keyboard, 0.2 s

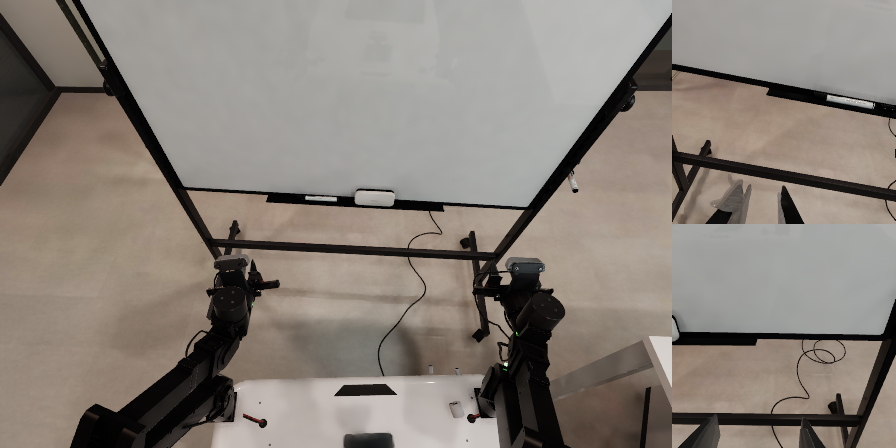R 384 784 410, 3 23 97, 100 4 -4, 42. L -233 785 424, -3 26 96, 99 -10 5, 19. Camera 919, -2 82 57, 100 2 0

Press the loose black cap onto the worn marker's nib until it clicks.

R> d43 w31 k3 e1 x1 L> d34 f11 w44 k5 q4 l11 x1
